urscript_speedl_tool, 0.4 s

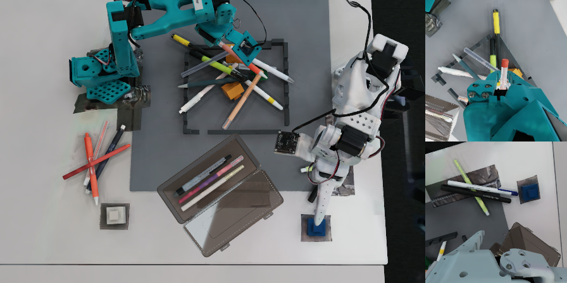R 146 735 67, -6 99 -9, -27 -10 -96, 114. L -36 775 307, -11 99 -4, 58 10 81, 8. Camera 863, -4 99 16, 100 4 0

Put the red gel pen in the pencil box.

speedl(in_tool([0.000, 0.000, 0.000, 0.00, 0.00, 0.00]), a=5) # right
rq_move(0) # right
speedl(in_tool([-0.067, -0.117, 0.005, -0.12, -0.09, -0.60]), a=5) # left
rq_move(255) # left
